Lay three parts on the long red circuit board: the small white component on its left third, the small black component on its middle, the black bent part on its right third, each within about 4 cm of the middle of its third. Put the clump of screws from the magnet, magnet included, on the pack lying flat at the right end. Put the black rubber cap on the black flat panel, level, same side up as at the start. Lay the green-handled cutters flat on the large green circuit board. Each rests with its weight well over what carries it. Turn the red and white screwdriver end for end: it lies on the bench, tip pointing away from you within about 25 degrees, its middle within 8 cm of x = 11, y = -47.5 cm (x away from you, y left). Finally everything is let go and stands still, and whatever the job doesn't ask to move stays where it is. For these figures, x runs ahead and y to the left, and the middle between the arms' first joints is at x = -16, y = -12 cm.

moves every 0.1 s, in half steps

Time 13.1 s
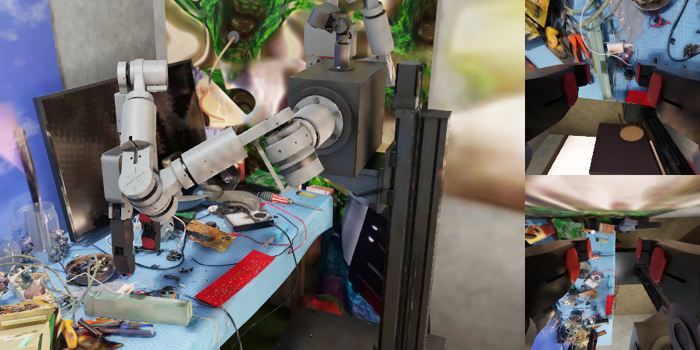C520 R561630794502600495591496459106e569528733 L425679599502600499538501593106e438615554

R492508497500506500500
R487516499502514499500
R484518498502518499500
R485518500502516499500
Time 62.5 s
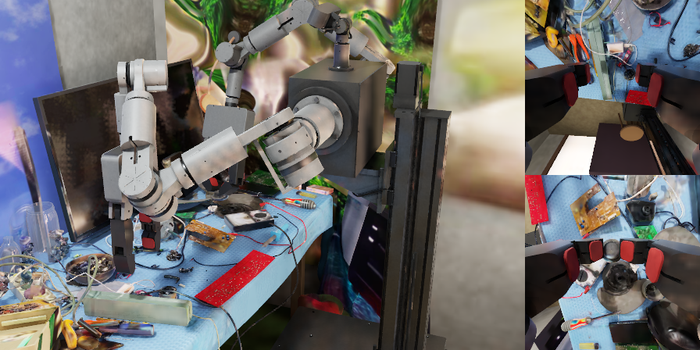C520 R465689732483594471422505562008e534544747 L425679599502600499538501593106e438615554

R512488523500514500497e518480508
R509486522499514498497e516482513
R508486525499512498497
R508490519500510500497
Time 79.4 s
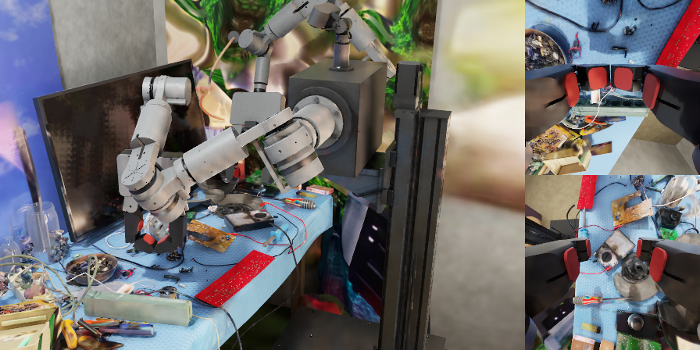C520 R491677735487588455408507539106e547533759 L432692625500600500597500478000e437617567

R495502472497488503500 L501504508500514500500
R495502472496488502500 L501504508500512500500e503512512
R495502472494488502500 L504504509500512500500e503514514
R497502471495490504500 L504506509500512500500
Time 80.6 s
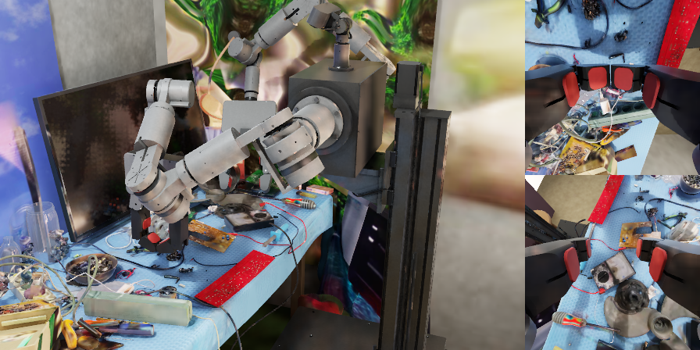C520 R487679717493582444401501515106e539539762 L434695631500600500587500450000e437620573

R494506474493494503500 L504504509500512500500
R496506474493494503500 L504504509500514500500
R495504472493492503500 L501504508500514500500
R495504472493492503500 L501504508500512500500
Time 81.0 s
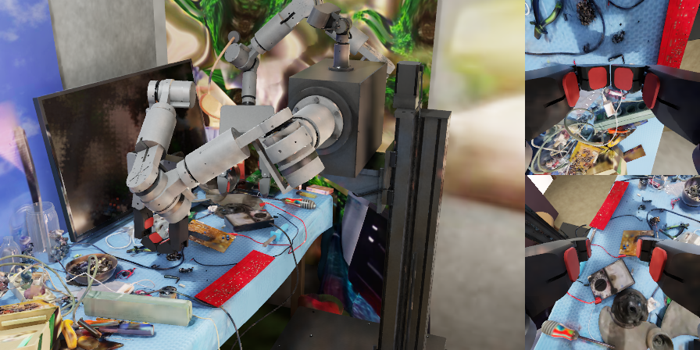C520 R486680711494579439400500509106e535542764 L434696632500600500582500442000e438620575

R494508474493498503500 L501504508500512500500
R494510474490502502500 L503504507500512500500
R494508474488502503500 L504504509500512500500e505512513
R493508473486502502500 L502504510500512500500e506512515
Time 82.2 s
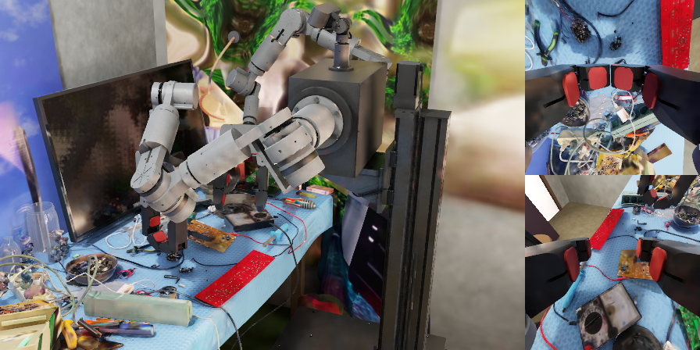C520 R483685696489562422401498513106e527556777 L435698637500600500565500424000e439623579

R493510473488504503500 L504504509499514498500
R496506484492502501500 L502502504500508500500
R497508486494502500500 L502502506500508500500
R494510479490502502500 L501504508500510500500
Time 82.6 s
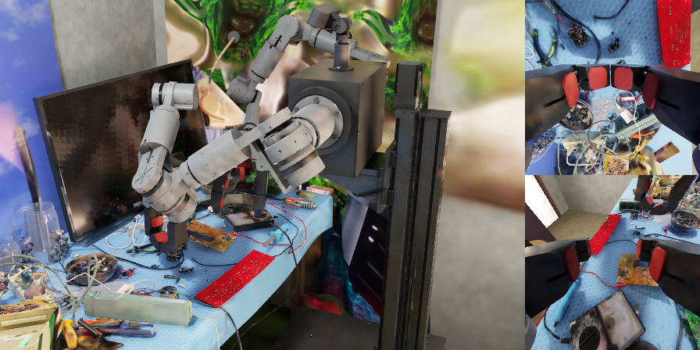C520 R482686691486556419401498515106e525562780 L436699638500600499559499419000e439623581

R492510475487502501500 L501504508500512500500
R494510474487502501500 L503504507500512500500
R493510477490504502500 L503504507500512500500e506512510
R495508478490504502500 L501502508500510500500e507514512
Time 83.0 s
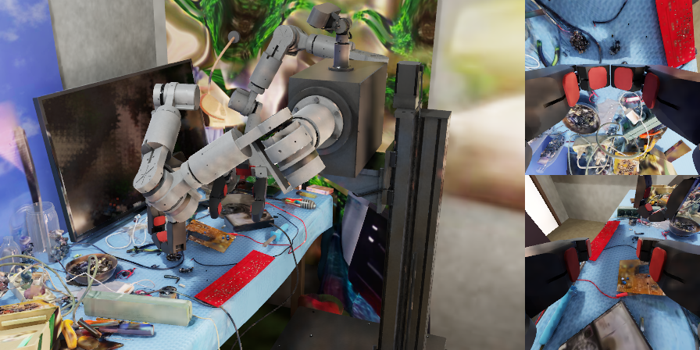C520 R480688686484549414402498518106e522570784 L436700640500600500551500414000e440624582

R495506483492502501500 L500502506500508500500
R498508484492502501500
R497506486492502501500
R497504486494500500500
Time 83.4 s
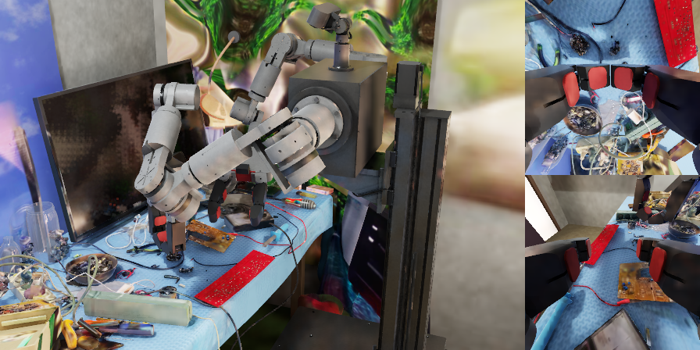C520 R479690683482544412402499519106e520577786 L436700640500600500549500413000e440624583

R497504488496500500500
R497506488494502500500
R498504490
R498504490496500502500
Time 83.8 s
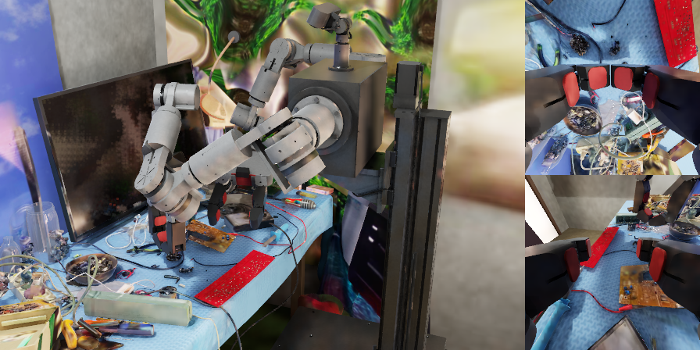C520 R479691681482541411402499520106e520581787 L436700640500600500549500413000e440624583

R497504493496500502500
R499504492
R500502494496502500500
R498502494
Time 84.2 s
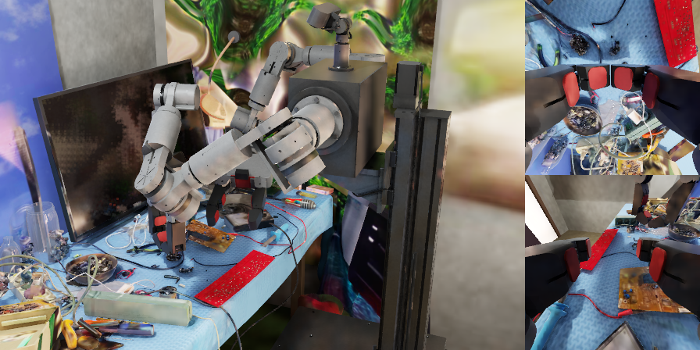C520 R479691679481539410402499520106e519584787 L436700640500600500549500413000e440624583

R498502494e496510495
R498502496498500501500
R498502496
R500502496
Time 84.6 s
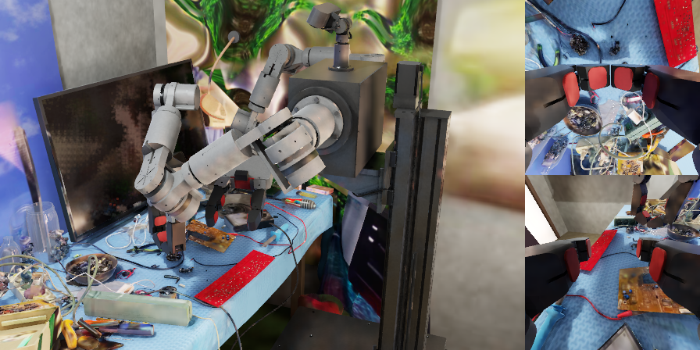C520 R478692679480538409402499521106e519586787 L436700640500600500549500413000e440624583

R498502496498500501500
R498502496
R500502496496500502500
R500502494
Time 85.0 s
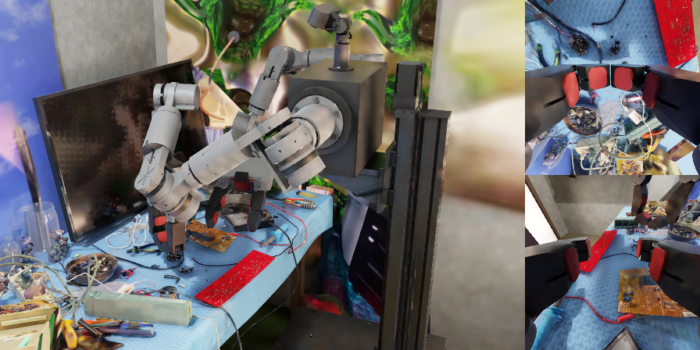C520 R478692678480536409402499521106e518588787 L436700640500600500549500413000e440624583

R500502494
R498502496498502501500
R498502496
hold
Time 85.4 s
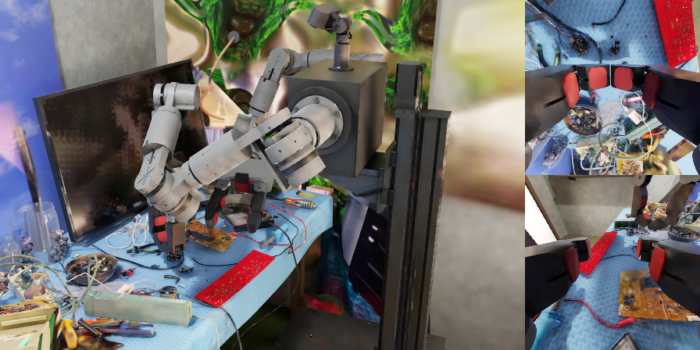C520 R478692677480534408402499521106e518589787 L436700640500600500549500413000e440625583

hold
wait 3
L509508505500502500500
L516516508500506500500
L519518510500506500500
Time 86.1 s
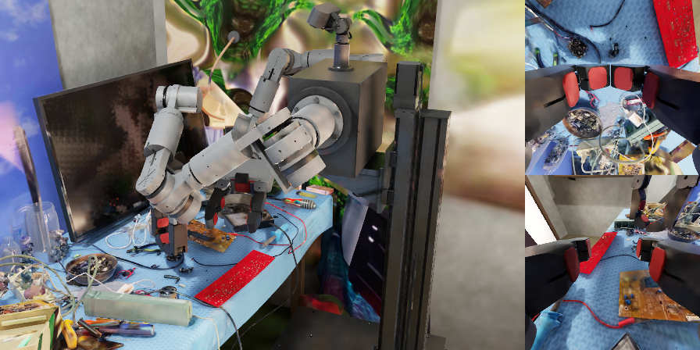C520 R478692677479534408402499522106e518589787 L438702641500600499547499412000e441626584

L520518511502506499500
L517516510
L516516508500504500500e514526514
L519520510500506500500e516530517
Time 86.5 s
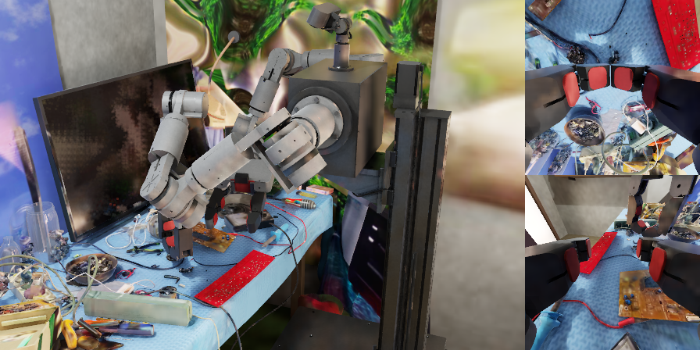C520 R478692677479534408402499522106e518589787 L442705644500600500544500410000e442630585

L519520510500508500500
L516518508500506500500
L515516509500504500500
L509510507
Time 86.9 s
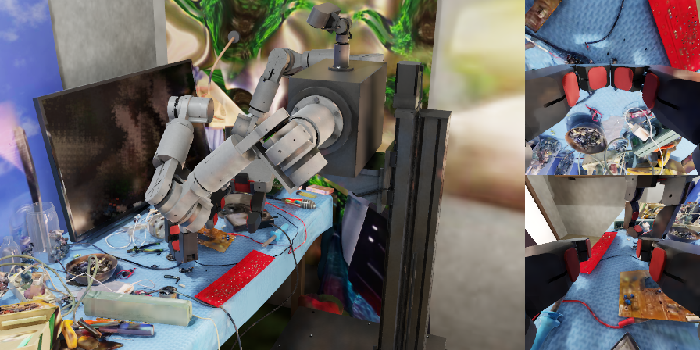C520 R478692677479534408402499522106e518589787 L445709645500600500540500408000e444633587

L506510504e513522510
L505514502500502500500e516526508
L505516502
L503514503
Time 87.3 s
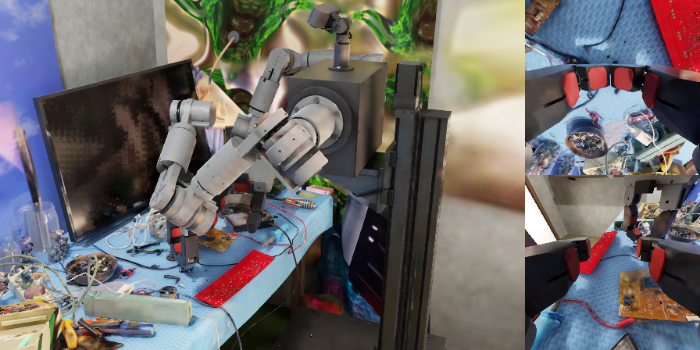C520 R478692677479534408402499522106e518589787 L446712646500600500539500408000e447637588

L503512503
L505510502500502500500
L503510501e513518505
L500510500e513520505
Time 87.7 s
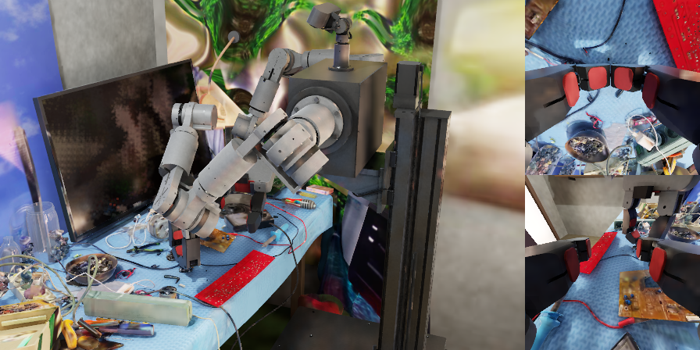C520 R478692677479534408402499522106e518589787 L447714646500600500538500408000e448639588

L500510500
L500508500
L500508500
L500506500
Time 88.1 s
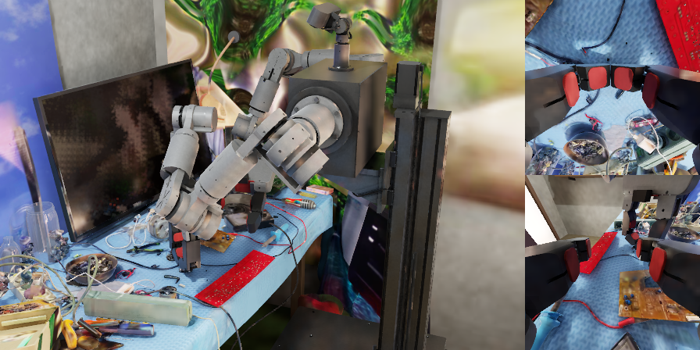C520 R478692677479534408402499522106e518589787 L447715646500600500538500408000e449641589

L500506500
L500506500e510514504
L500506500e511516506
L500504500
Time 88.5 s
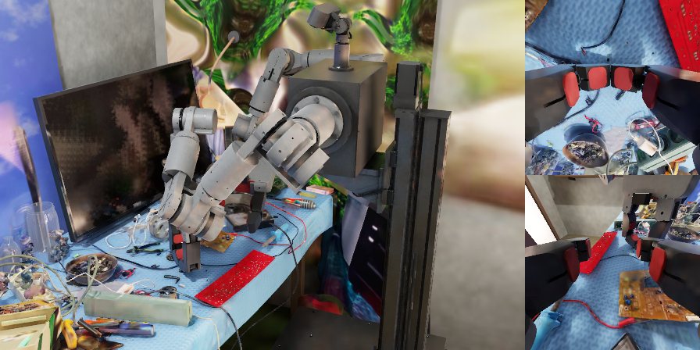C520 R478692677479534408402499522106e518589787 L447717646500600500538500408000e450642589

L500504500
L502506499
L502506499
L500504500
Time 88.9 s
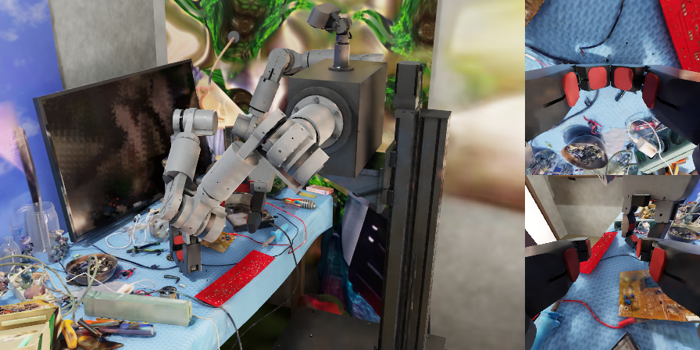C520 R478692677479534408402499522106e518589787 L447718646500600500538500408000e451643589

L498504501
L500504500
L500504500e510512504
L500506500e510512504
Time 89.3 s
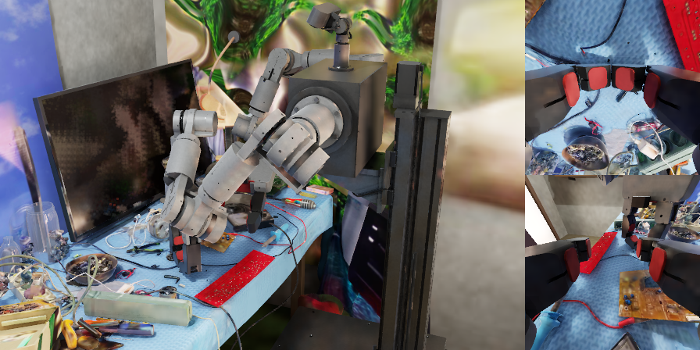C520 R478692677479534408402499522106e518589787 L447718647500600501538501408000e452644589

L499504498
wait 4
L500498500
L506498498500484500500
L509500494500466500500
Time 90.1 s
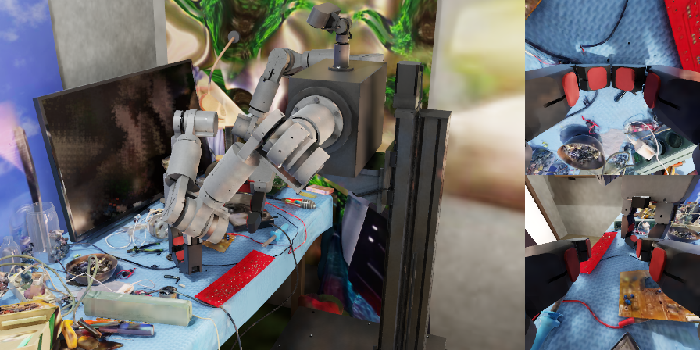C520 R478692677479534408402499522106e518589787 L447718646500600501546501411000e453645590

L509502490500460500500
L509500490500462500500
L511500491500462500500
L511502491500460500500
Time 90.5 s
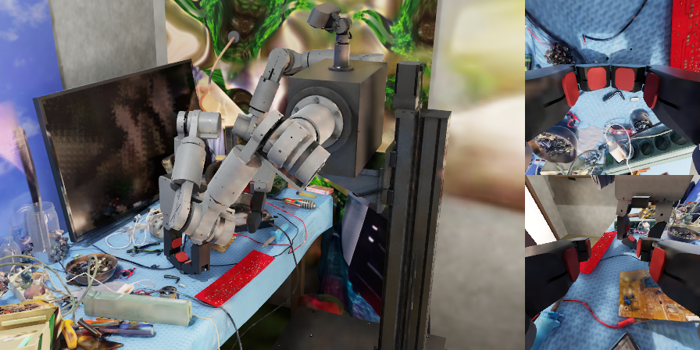C520 R478692677479534408402499522106e518589787 L449718645499600501569501428000e456649590

L507502495500462500500e498500494
L503500497499462498500e493494494
L501500497499464498500
L500500500500464500500
